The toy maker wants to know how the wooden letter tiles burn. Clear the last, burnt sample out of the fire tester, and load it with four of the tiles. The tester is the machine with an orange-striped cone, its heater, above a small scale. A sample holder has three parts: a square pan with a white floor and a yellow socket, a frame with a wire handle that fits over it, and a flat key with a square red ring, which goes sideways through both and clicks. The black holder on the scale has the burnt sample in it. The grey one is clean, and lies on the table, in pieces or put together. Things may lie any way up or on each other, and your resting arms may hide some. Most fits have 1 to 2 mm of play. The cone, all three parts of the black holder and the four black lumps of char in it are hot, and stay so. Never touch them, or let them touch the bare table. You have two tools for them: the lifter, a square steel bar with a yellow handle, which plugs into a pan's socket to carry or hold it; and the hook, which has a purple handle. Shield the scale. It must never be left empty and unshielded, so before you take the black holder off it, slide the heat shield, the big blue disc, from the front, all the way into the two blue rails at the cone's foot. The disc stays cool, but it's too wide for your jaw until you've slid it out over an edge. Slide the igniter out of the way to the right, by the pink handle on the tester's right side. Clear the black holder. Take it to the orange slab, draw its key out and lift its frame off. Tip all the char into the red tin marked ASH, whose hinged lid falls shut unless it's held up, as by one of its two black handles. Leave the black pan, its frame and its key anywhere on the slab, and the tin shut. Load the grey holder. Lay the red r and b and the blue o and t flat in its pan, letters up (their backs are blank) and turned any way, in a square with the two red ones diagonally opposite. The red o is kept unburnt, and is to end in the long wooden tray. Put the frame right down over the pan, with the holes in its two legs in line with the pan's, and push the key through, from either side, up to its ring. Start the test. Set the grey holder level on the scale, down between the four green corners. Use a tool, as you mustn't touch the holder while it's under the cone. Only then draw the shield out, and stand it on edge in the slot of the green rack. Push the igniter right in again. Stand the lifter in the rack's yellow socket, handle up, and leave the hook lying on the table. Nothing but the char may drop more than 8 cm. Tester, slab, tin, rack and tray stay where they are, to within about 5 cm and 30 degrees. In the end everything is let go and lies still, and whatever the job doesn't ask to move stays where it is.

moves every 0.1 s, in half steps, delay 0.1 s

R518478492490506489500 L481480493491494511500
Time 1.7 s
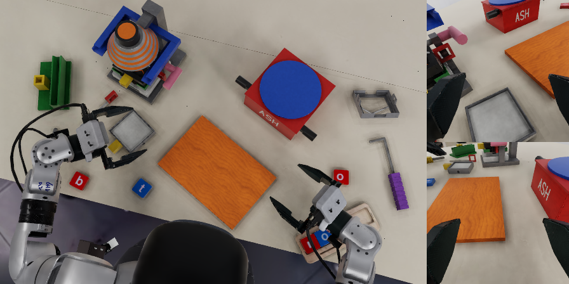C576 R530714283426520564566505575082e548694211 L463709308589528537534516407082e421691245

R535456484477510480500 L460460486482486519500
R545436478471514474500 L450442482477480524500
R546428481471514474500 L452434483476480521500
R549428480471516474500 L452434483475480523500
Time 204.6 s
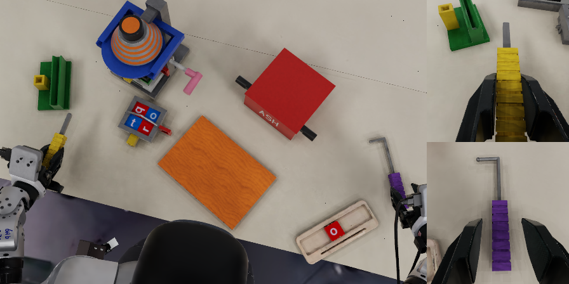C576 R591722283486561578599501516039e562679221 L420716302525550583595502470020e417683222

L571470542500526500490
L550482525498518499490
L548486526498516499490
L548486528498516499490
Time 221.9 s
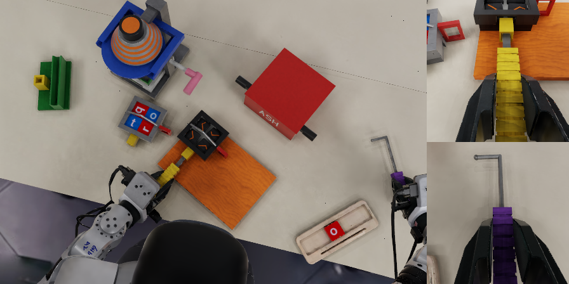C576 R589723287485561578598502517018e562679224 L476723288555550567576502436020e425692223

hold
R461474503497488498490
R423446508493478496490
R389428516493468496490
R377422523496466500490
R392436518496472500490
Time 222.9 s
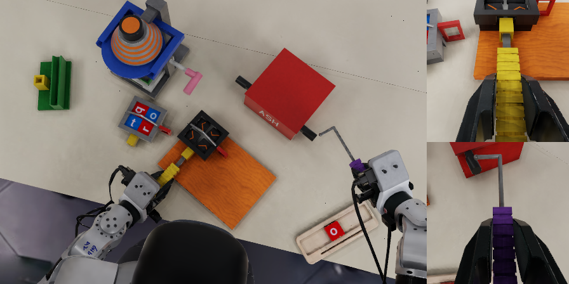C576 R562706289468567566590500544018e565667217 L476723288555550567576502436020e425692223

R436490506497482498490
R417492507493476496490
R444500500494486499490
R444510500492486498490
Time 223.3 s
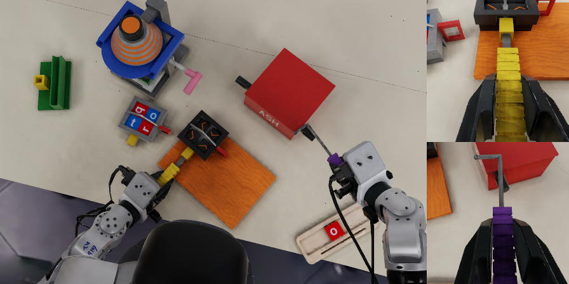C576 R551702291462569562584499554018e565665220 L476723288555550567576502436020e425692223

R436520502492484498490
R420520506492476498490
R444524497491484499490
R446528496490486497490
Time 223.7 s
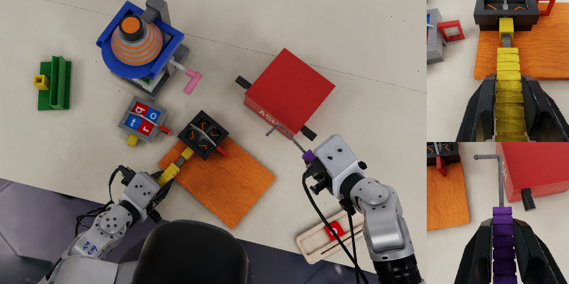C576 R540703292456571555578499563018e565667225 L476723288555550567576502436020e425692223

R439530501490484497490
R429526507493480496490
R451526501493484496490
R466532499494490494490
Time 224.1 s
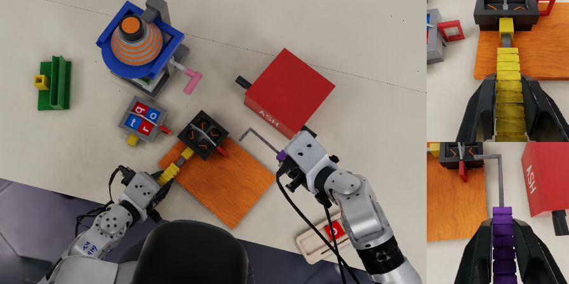C576 R528707292451573547570502571018e564670231 L476723288555550567576502436020e425692223

R474534501498492496490
R475532504499492497490
R483524506501494498490
R489518507
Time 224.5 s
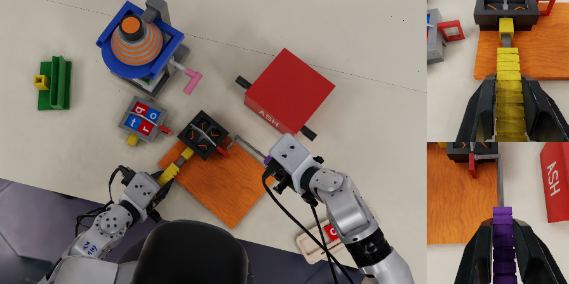C576 R524712292449576542567504574018e563674234 L476723288555550567576502436020e425692223

R494516506
R497516505
R497518505
R497518505
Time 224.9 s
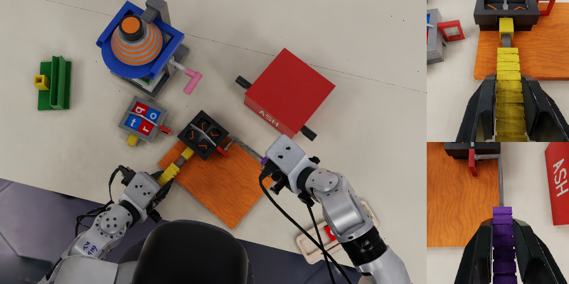C576 R523715292449576542566503575018e563675235 L476723288555550567576502436020e425692223

R495516504
R495510504
R495504504
R495502504
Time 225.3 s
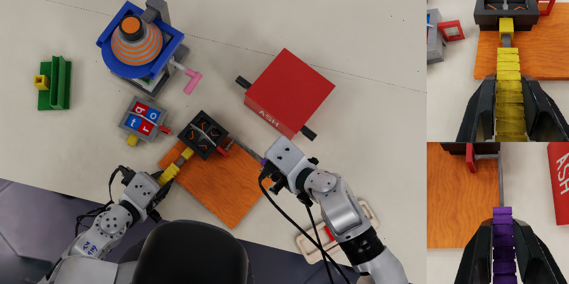C576 R523718292449576542566503575018e562676234 L476723288555550567576502436020e425692223

R495500504
R495500504
R495500504
hold
hold
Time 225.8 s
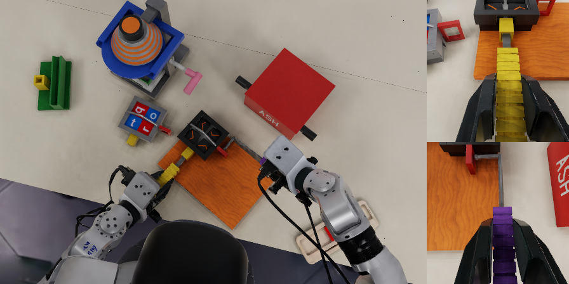C576 R523718292449575542566502575018e562677235 L476723288555550567576502436020e425692223

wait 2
R502502501
R504506500
R504508500499500497490
R503510499
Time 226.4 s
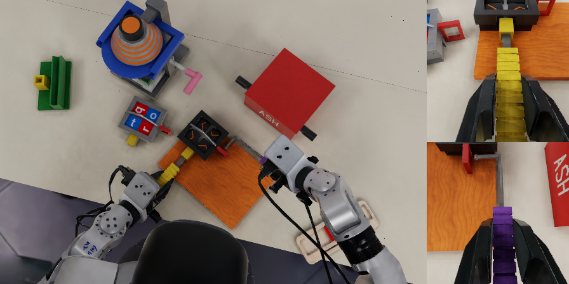C576 R523718293450575543567501575018e562677235 L476723288555550567576502436020e425692223

R501508498
hold
R494500494
R490500489
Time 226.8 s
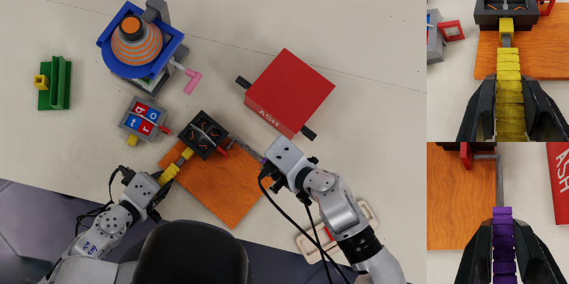C576 R524719293451576542567501575018e562677235 L476723288555550567576502436020e425692223

R484500484
R484498484
R482498483
R482498483
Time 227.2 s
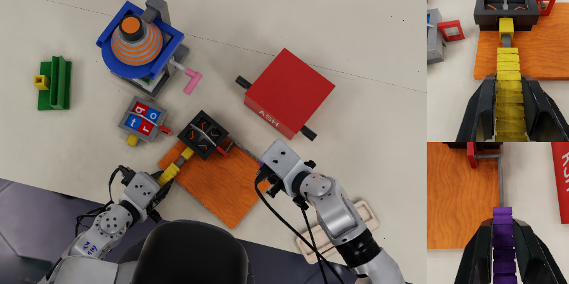C576 R522720291452577542567500575018e562678234 L476723288555550567576502436020e425692223

R487498487
R487498487
R486498485
R486500485
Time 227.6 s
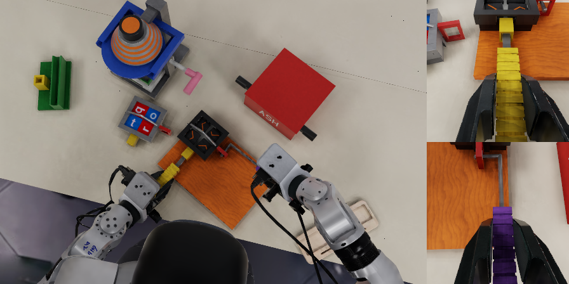C576 R521719289452577543567500575018e562678233 L476723288555550567576502436020e425692223

R489498491
R493500496
R494500494
R495500497
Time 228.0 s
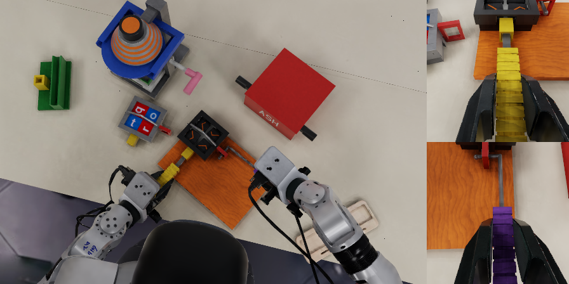C576 R520719288452577543567500575018e562678232 L476723288555550567576502436020e425692223

R495500497
R495500497
R497500498
hold
hold
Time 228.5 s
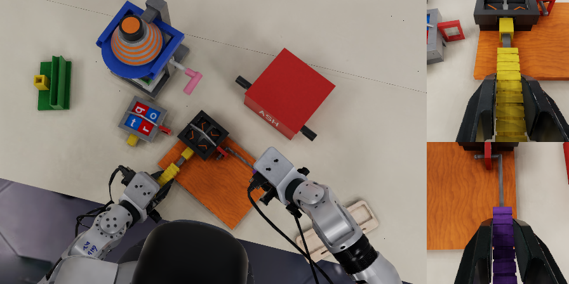C576 R519719287451576542566501575018e562678232 L476723288555550567576502436020e425692223

hold
R504500493
R509500489
R514498488
R515496490
R520496486
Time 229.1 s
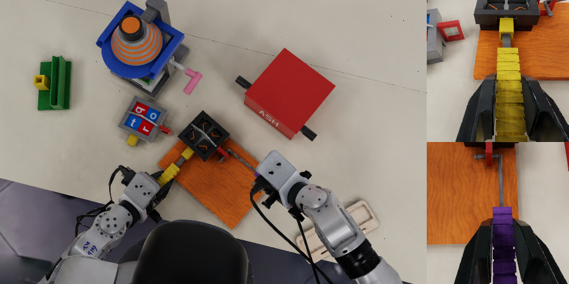C576 R520719286451576542566501575018e563677230 L476723288555550567576502435020e425692223

R524498484
R528496480
R531496479
R534494478
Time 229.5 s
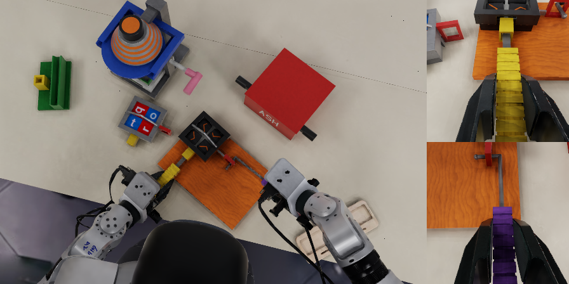C576 R524720282451576542567503574018e564674225 L476723288555550567576502435020e425692223

R533492480
R535492479
R536492482
R525492494
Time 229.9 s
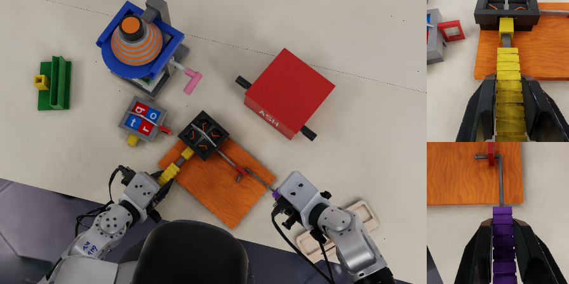C576 R530720276450576541567504574018e565668218 L476723288555550567577502436020e425692223

R524492495
R523496493
R527500486
R522496494
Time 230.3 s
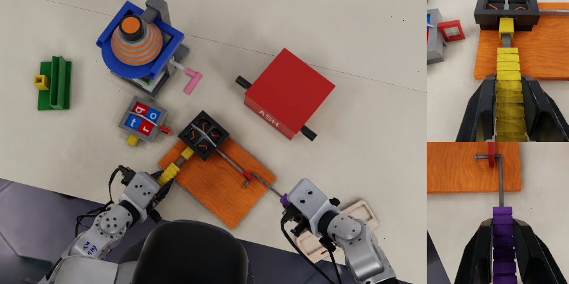C576 R533719273450576542567503574018e564665215 L476723288555550567577502436020e425692223

R522496494
R518496497
R520498493
R518498492
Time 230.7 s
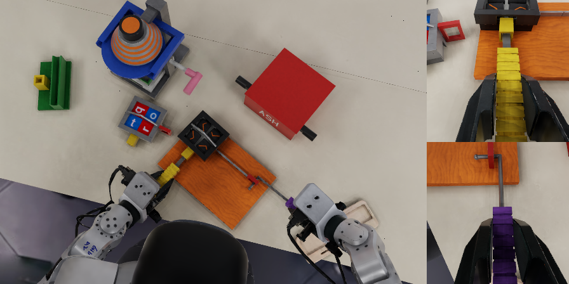C576 R535719272450575543567503574018e564663212 L476723288555550567577502436020e425692223

R518500492
R513500498
R511500502
R507502500
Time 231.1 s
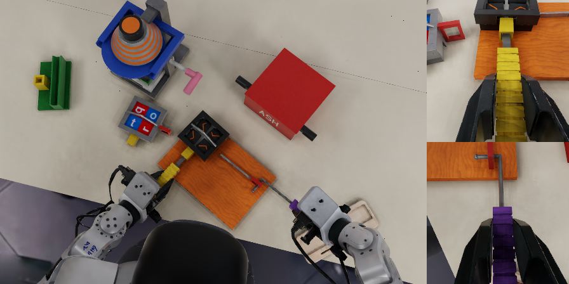C576 R537718271450575543567502574018e564662211 L476723288555550567577502436020e425692223

R507502500
R507502500
R507502500
R505502499
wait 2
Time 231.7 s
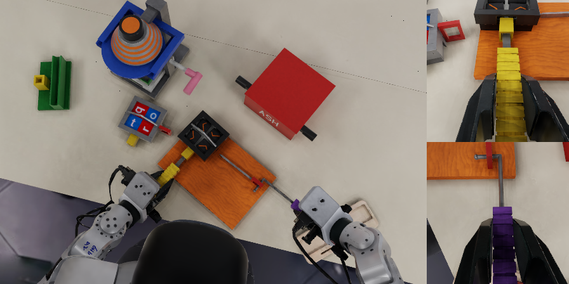C576 R538719271451576543567501574018e564662211 L476723288555550567577502436020e425692223

hold
hold
R496504502499502502490
R490506506
R491506504
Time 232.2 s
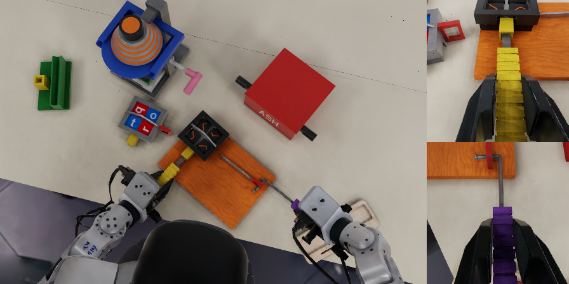C576 R538719271451576543567501574018e564662211 L476723288555550567577502436020e425692223

R493506496
R493502496
R494500499
R501498505
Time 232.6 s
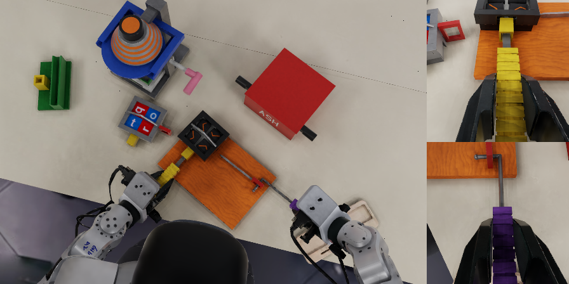C576 R537720271452576543567501574018e564662212 L476723288555550567577502436020e425692223

R507500511
R512500514
R512502514
R513504513
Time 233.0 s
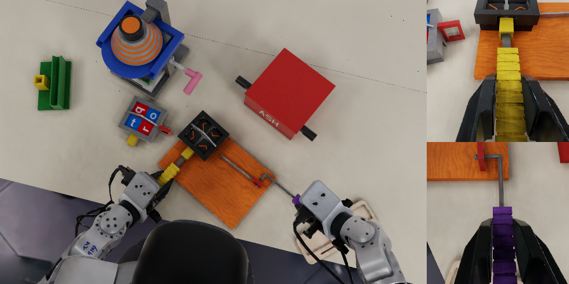C576 R539719274452576544567501574018e564663213 L476723288555550567577502436020e425692223

R513504513
R512506507
R510504506
R511504509
